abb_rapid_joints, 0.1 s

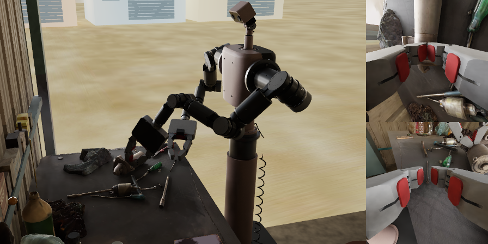R joints -109 52 -149 110 -29 -1 -152, 340 -49 26, 40 83 -39, 90 -43 0, 24. L joints -130 -105 148 -70 -16 70 69, 576 16 54, 42 -40 -82, -59 56 -58, 11. Torso joints 90. Base. Camera 752 1659 856, -24 -91 -34, -97 26 0
T_ROB_R: MoveAbsJ [-109.3,52.3,-148.8,110.1,-28.9,-1.4,-151.5], vmax, fine, tool0;
T_ROB_R: g_MoveTo 23.8;
T_ROB_L: MoveAbsJ [-130.0,-105.4,147.7,-69.6,-15.9,69.5,69.3], vmax, fine, tool0;
T_ROB_L: g_MoveTo 11.0;
Set_torso [89.6];
Set_base [0.0,0.0,0.0];

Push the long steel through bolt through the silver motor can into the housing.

T_ROB_R: MoveAbsJ [-109.0,52.7,-148.8,109.6,-28.9,-1.2,-151.6], vmax, fine, tool0;
T_ROB_R: g_MoveTo 31.2;
T_ROB_L: g_MoveTo 10.7;
Set_base [-0.1,0.0,0.0];
